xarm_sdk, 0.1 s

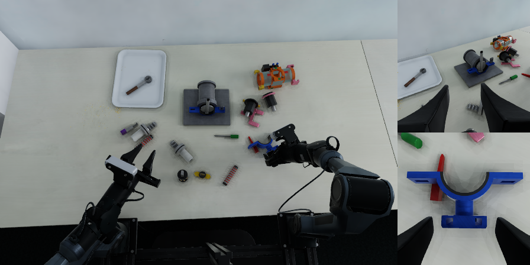R 258 -250 39, 31 30 -90, 44 -89 -14, 71. L 221 179 213, 87 -45 -23, -46 -89 0, 42. Camera -5 42 993, 34 -2 -94, -3 -100 1
right.set_servo_cartesian([258.1, -249.6, 38.7, -171.0, -24.3, 22.8])
right.set_gripper_position(605)
left.set_servo_cartesian([220.6, 179.3, 212.5, -179.6, -77.0, -27.6])
left.set_gripper_position(362)

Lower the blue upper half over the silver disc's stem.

right.set_servo_cartesian([261.0, -246.7, 31.5, -170.7, -24.2, 22.9])
right.set_gripper_position(609)
left.set_servo_cartesian([220.6, 179.3, 212.5, -179.7, -77.0, -27.5])
left.set_gripper_position(357)
